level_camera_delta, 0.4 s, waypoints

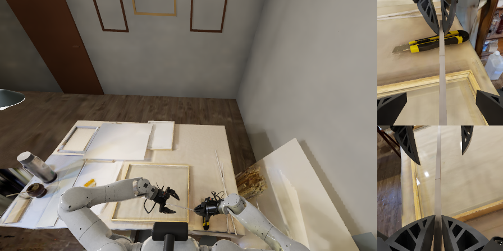R 82 1051 307, -83 55 4, 22 26 94, 6. L -44 1048 338, 78 60 -18, -22 1 -97, 80. Camera 1136, 2 71 71, 100 -3 0

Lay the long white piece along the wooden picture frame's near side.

R500500500500500500494 L499507499500500501500
